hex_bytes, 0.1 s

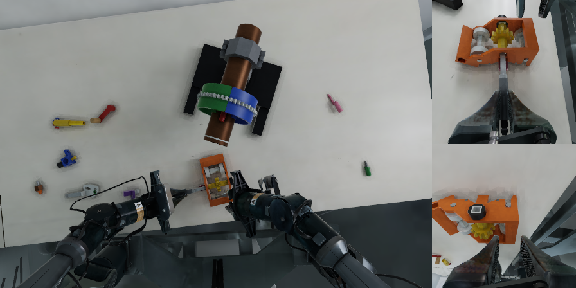R 29 613 -144, -48 87 -12, 24 0 -97, 31. L -108 645 -131, 67 73 13, 24 -4 -97, 12. Camera 696, -1 100 2, 100 1 0

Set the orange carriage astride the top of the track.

80380D84C7F480A7FFB0E800800800800800800FFF
